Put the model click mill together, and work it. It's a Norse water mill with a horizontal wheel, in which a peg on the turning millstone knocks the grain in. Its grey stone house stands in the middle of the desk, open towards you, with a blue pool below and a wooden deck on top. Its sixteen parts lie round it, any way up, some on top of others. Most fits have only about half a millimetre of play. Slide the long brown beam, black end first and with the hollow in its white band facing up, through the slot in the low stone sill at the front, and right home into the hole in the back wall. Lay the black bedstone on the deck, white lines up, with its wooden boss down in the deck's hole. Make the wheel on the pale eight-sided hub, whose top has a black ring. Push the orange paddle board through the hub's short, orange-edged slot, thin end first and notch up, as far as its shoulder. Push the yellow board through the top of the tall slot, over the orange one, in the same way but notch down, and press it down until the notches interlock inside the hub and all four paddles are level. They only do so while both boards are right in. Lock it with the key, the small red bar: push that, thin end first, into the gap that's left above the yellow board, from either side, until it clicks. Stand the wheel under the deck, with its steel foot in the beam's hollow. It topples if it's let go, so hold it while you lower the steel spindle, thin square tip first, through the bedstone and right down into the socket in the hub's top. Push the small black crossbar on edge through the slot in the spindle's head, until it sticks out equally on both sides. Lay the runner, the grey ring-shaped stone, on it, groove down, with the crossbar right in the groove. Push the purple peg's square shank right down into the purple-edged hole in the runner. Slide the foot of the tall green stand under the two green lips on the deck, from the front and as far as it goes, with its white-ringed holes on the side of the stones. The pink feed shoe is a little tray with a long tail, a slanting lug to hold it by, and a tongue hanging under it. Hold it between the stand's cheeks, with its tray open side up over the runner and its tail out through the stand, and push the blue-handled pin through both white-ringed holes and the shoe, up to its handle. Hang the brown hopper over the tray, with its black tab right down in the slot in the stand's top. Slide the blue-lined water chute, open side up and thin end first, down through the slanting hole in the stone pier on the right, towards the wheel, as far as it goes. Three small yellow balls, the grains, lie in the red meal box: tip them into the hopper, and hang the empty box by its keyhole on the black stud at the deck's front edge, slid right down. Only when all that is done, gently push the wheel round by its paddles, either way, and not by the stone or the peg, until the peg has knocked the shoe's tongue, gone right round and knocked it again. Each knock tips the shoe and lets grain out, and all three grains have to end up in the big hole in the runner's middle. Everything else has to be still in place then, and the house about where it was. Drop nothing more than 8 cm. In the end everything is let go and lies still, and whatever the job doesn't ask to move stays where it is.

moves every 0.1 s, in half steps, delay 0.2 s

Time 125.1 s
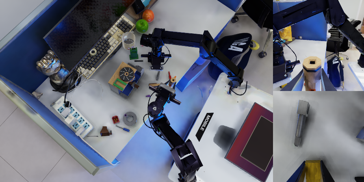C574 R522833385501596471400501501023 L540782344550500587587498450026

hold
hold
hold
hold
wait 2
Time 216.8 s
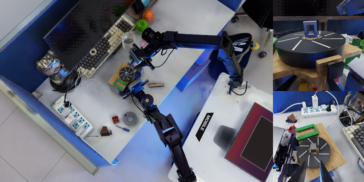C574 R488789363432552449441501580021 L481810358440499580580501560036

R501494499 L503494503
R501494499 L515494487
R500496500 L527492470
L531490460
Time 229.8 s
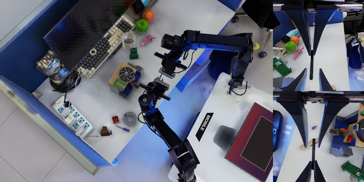C574 R528787357464586464410478537004 L525790350535520591589522461014

L496504502
L497504500
L497504500
hold
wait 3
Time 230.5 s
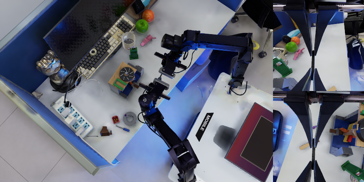C574 R528787357464586464410478537004 L525790350535519592590522462005

R501502499500500500514
R500500500500500500512
R499500499500500500508
L501496499
L503496500
L501496499
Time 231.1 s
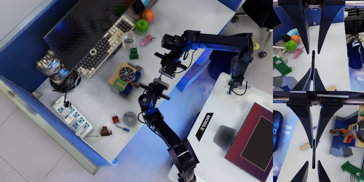C574 R528787357464586464410478537015 L525791350534520592590521462005

R508482512 L500496500
R517464520 L501496499
R524456522 L503496500
R526454519 L503496500
R547466513496508504500 L500486500501496499496
R568478511493518510500 L500478500501494499496
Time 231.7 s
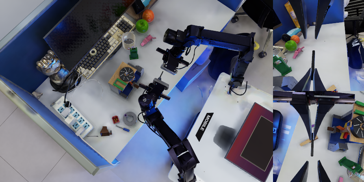C574 R530780360463586465410477537015 L525791350534521592590521462005

R557482509493518510500 L497480503499494499496
R551490506492524515500 L497484503497490497496
R560502506490528517500 L494482500494484495496
R540496504494522516500 L496486502496488496496
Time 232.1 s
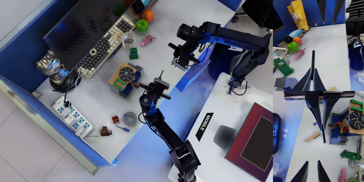C574 R542776362455583466415473546015 L525788350532520593591522464005

R521514495492522517505 L480490498493478493496
R521540486491528519505 L466490496489468488496
R502546483490534523500 L456488495489462488496
R475544486491538527500 L454496494488460486496
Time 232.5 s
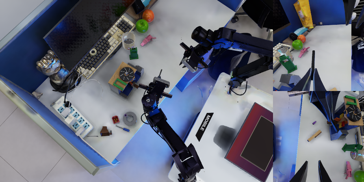C574 R551779361442576470426467559018 L523784350522522595595518474005

R458542489490540526500 L454502494487460485496
R454536491490540526500 L454502494488458486496
R451532491490540529505 L454502494488458486496
R453532492490542529505 L454500494489458488496
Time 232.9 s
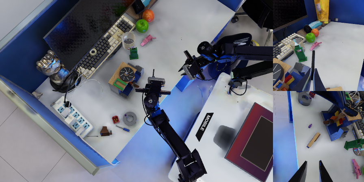C574 R549789356427566479445462574019 L515783349500527596599511497005

R452528494490542529500 L454500494489458488496
R452526497489542530500 L456502492489458488496
R452522497489542530500 L454504491489460488496
R455520497490542532500 L454508491489460488496
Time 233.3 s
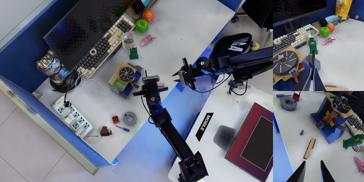C574 R542798352416554493468460586024 L507783348478535591598504522005

R456520495489542533500 L453512490489458488496
R457520496487542532500 L453518490488458486496
R456516498486542533500 L458530489488458486496
R456514498486542533500 L466540490487458488496
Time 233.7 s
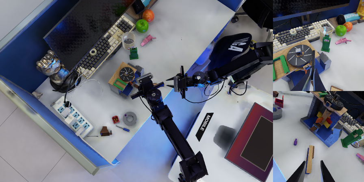C574 R534807348409541510493461592024 L499783346459542581589500545005

R453512498488542535500 L468552506490464491496
R455514497489542533500 L466554520493470493496
R453516498487540532500 L475534515496482496496
R455516499486540530500 L489512503499492499496
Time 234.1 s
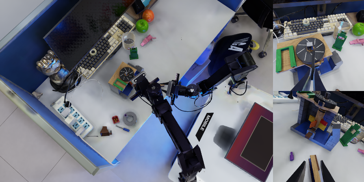C574 R524813346408526530521468592024 L493790347446550568577498563005

R450514501487540529500 L493498499
R449514500489540527500 L496498499
R444510506489540527500 L496498499
R444504511488540525500 L496498499
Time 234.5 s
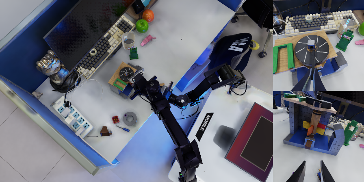C574 R513817343413513548545479587024 L492794348444552565575498567005

R465500514492528517500 L496498499
R472502515495522512500
R469502513496520510500
R469500510498520509500
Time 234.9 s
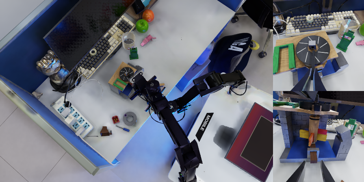C574 R502818343423505563563492577024 L491793348443551564574498567005

R483504509499516504500
R488504513499512501500
R488504516499510501500
R489504515499508501500
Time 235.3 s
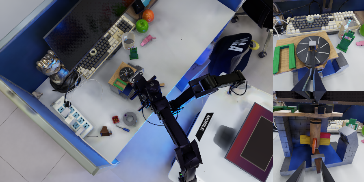C574 R496818343428502569569497572024 L491793348443551564574498568005

R492506512500508500500
R492504512499508501500
R491504513500508503500
R491504513500508503500
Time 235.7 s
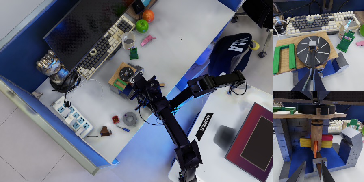C574 R493817345430501571571498570024 L491793348443551564574498568005

R498504511500506500500
R503502508
R505502507
R505500507
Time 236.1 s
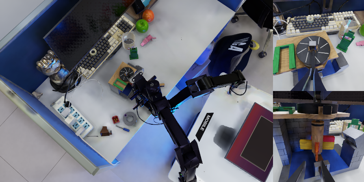C574 R491818346431501572572499569024 L491793348443551564574498568005

R506500505
R506500505
R504500504
R503500503
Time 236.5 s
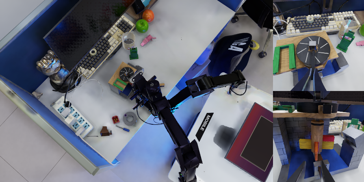C574 R491818346432501573573498568024 L491793348443551564574498568005

hold
hold
hold
hold
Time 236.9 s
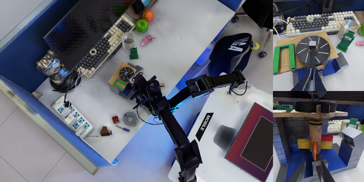C574 R491818346432501574574498568024 L491793348443551564574498568005

R488500513499500501500
R478500524
R480502519499498501500
R482506516
R483506506
R483504509
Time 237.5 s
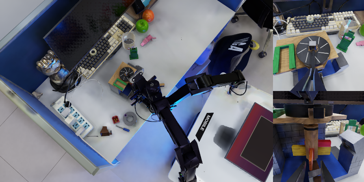C574 R489817351434501575575500566024 L491793348443551564574498568005

R485506511
R486506506
R487506505499496499500
R487506505
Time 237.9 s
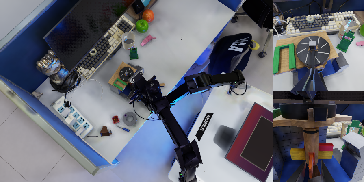C574 R487817353433501575575501567024 L491793348443551564574498568005

R488504508
R492502503500498500476
R496504499500498500476
R496504496500498500490
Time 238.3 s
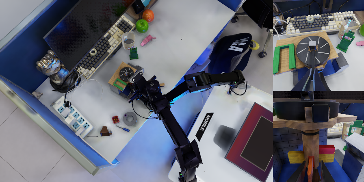C574 R485818355433501574574501567017 L491793348443551564574498568005

R500504500
R500504500
R500504500
R500504500
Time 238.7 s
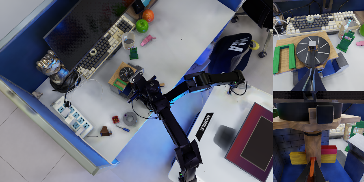C574 R484818355432501573573502568004 L491793348443551564574498568005

R500504500
hold
R500504500
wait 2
L499500501503496503496
L496498502506494505496
L497500500504496504496
hold
L503504500
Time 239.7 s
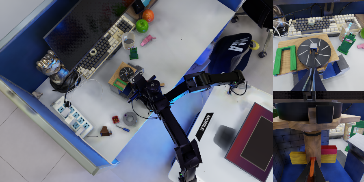C574 R484818355432501573573502568004 L490793349440548564572498569005

L501506499
L501506499
L503504500
hold
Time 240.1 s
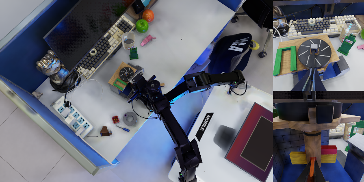C574 R484818355432501573573502568004 L490793349440548564572498569005

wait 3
L496500502
L492502503
L492500506
L492496509
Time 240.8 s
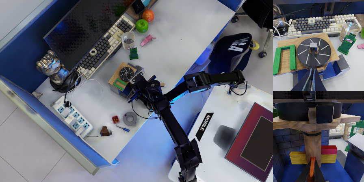C574 R484818355432501573573502568004 L490793349440548564572498569005

L492496509
L493498507
L493500507
L493498507
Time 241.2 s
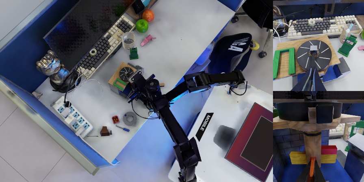C574 R484818355432501573573502568004 L489793350439548564572498570005

L496498504
hold
hold
hold
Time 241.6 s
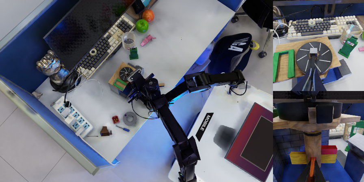C574 R484818355432501573573502568004 L488793351439548564572498570005

hold
hold
hold
L496498504497502500496
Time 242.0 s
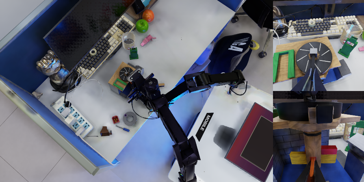C574 R484818355432501573573502568004 L488793351440548564572498570005

L491498510
L489498512
L489498512
L492498509
L492498509
